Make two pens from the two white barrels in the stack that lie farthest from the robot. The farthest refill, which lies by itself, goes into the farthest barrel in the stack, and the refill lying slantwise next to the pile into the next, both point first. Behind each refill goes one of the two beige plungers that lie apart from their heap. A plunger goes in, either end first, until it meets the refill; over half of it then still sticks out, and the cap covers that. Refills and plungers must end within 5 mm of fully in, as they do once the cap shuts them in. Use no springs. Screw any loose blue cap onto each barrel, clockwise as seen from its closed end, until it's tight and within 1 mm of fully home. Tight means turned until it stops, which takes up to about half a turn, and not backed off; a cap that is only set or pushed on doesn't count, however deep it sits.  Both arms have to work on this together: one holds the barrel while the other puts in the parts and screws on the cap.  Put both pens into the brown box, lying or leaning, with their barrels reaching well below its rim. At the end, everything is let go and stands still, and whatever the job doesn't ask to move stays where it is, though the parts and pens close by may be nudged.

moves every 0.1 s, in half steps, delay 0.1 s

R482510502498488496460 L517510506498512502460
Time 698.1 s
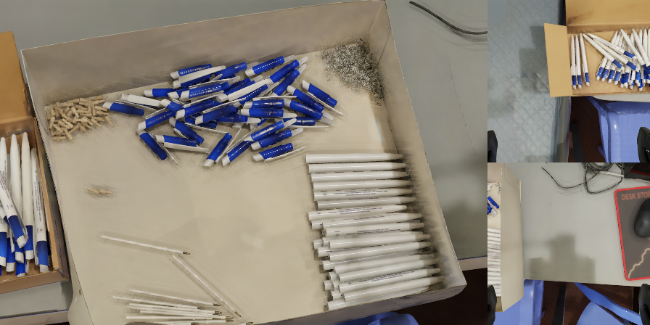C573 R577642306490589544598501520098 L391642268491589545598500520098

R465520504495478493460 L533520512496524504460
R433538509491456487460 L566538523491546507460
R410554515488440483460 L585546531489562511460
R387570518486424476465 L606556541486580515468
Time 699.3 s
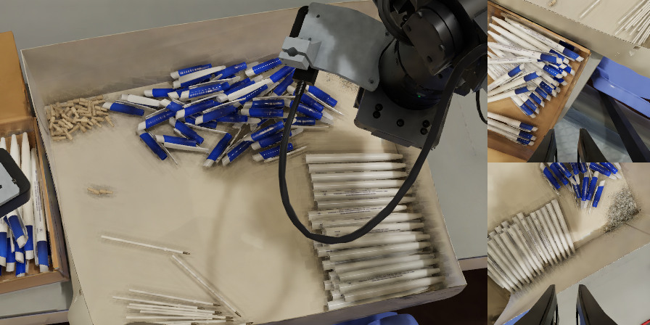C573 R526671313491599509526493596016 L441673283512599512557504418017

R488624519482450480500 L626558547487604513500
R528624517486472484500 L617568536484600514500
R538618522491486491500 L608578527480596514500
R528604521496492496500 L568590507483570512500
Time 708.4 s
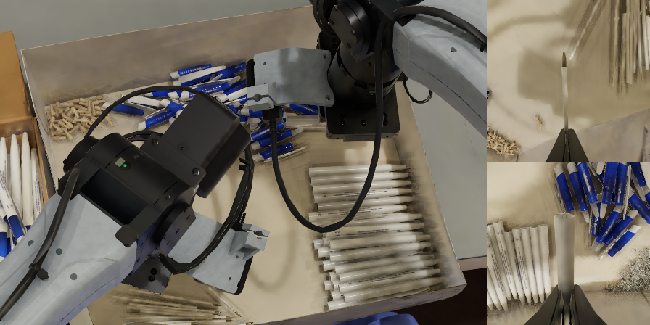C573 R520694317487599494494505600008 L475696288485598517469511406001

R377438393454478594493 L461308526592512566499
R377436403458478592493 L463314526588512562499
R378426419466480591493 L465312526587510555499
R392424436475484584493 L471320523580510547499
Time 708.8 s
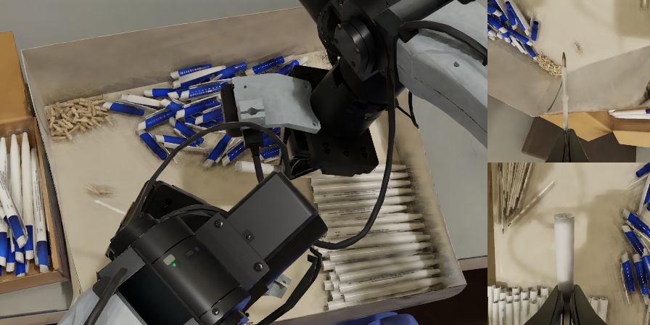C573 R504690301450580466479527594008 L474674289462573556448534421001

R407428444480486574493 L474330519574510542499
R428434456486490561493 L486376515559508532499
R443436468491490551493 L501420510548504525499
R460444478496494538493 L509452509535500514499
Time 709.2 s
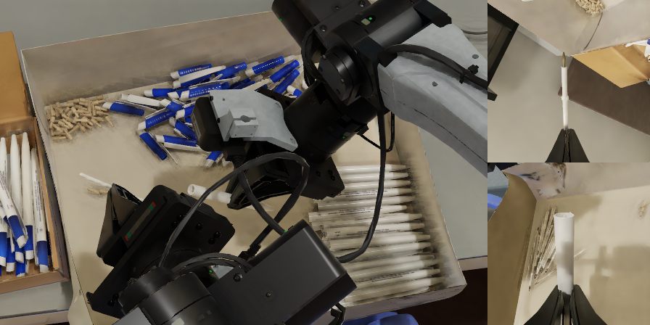C573 R494687295435562457469530590008 L473661291456552573437540434001

R473452485501496526493 L511468509527498507499
R483462488502496518493 L505476509522498504499
R487464489503498514493 L501478508518496502499
R489464489503498514493 L497474508516496502499
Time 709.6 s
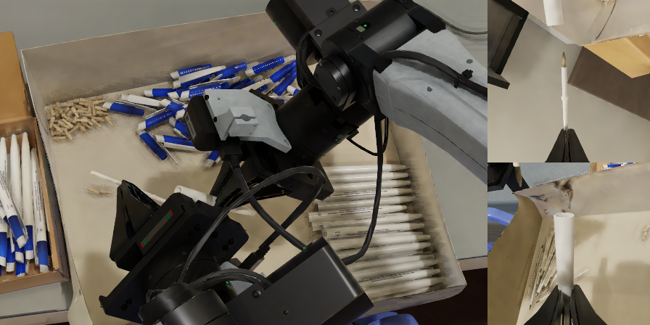C573 R491685294430556455465529589008 L475660291455545577434542437001

R491466489503498512493 L497470506516498500499
R493468491503498510493 L497470506516498500499
R495478493501498508493 L497468506516498500499
R498490498 L496470504512498501499
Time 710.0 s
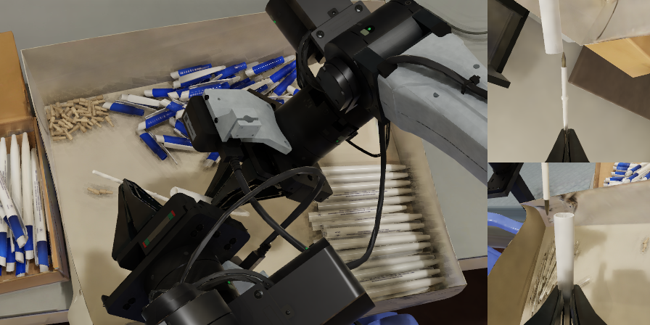C573 R490680293428552455463526589008 L475659292454542578434543438001

L496476502510498499499
L496480502506498499499
L496482502506498497499
R502504500 L496484502504498496499
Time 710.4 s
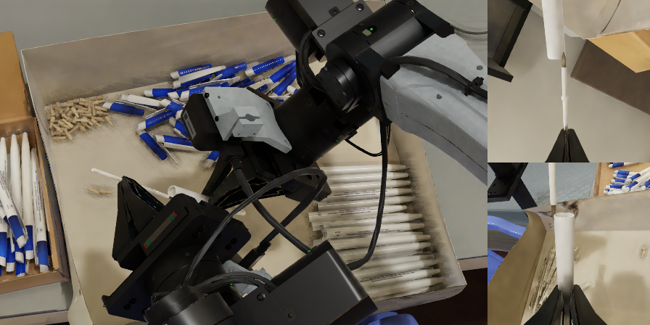C573 R490680293427551455462525589008 L476658292454540579434543439001

R502504500 L498484502504498496499
R502504500 L498486502
R502504500 L500486502
R502504500 L500492500
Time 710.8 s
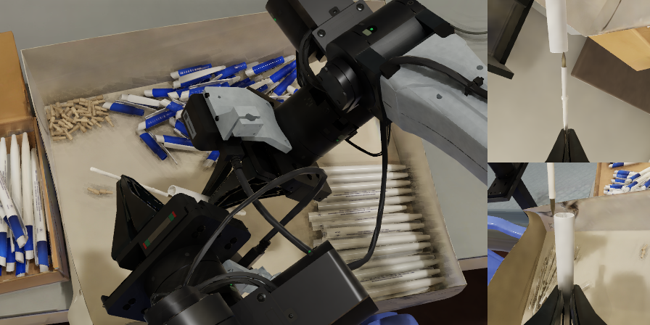C573 R490680293427551455462525589008 L475657292453539580434544440001

hold
hold
R500504502 L500504498
R500504502 L500506500
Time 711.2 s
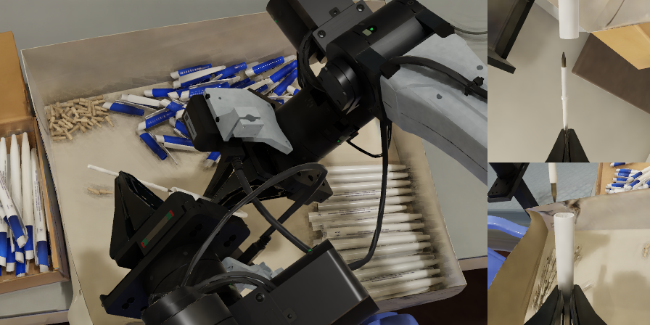C573 R490680292428552454462526589008 L475656292453538580435547440001

R500504502 L500506498
R500502502 L502506498
R500502502 L502506498
R500504502 L502506500
R500502502 L500506500
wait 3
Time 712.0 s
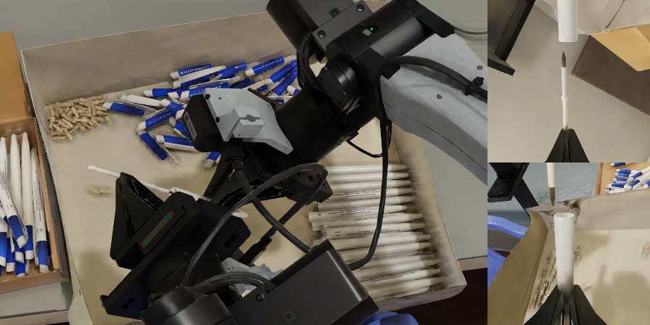C573 R490680292428552454462526589008 L476656292454539580435546440001

hold
R500502500506496503493 L500502500500502502499
R500502500512494505493 L500502500498502504499
R500502500510494505493
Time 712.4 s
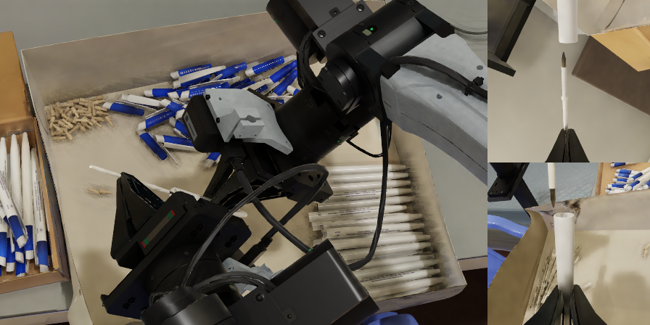C573 R490680292428552454461524589008 L476656292454539580434546440001

R500502500508496503493 L498506500
L500506500
L498506500
L500506500
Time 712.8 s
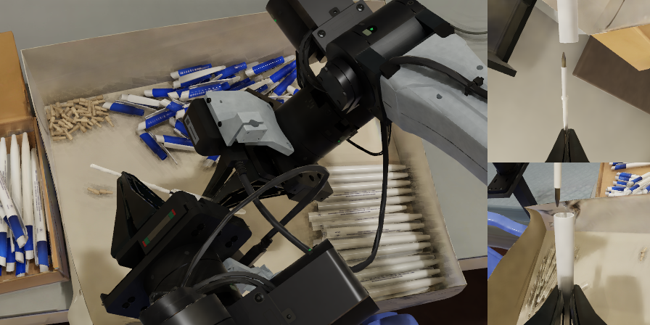C573 R490680293427552454459521589008 L476656292454539580434545440001

L500506500
hold
hold
hold
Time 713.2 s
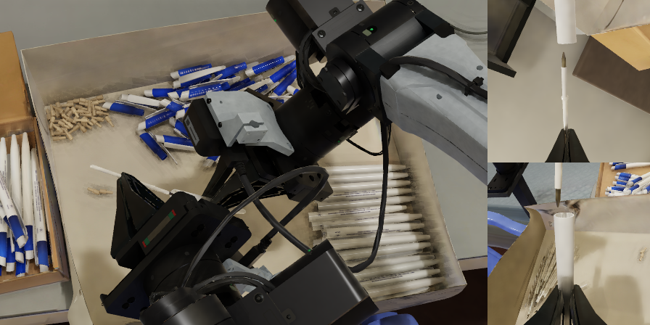C573 R490680293427552455459521589008 L476656292454539580434545440001

hold
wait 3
R500498500502498502493 L500502500500500502499
R500498500504496502493
L500504500500500504499
